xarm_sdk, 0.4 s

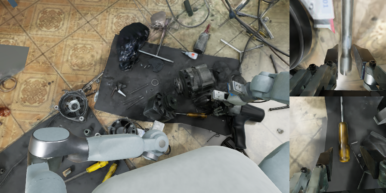R 287 -341 89, 9 51 -86, 91 -39 -13, 45. L 222 -24 6, 9 11 -99, -61 -78 -14, 22. Camera 100 13 1183, 29 -9 -95, -31 -95 0
right.set_servo_cartesian([287.4, -341.4, 89.1, -171.1, -29.8, 62.5])
right.set_gripper_position(374)
left.set_servo_cartesian([221.7, -24.3, 6.4, -172.0, -0.1, -37.9])
left.set_gripper_position(182)

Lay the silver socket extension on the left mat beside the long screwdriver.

right.set_servo_cartesian([287.6, -341.2, 89.2, -171.1, -29.8, 62.6])
right.set_gripper_position(372)
left.set_servo_cartesian([219.6, -23.8, 18.7, -172.0, -0.2, -38.0])
left.set_gripper_position(0)
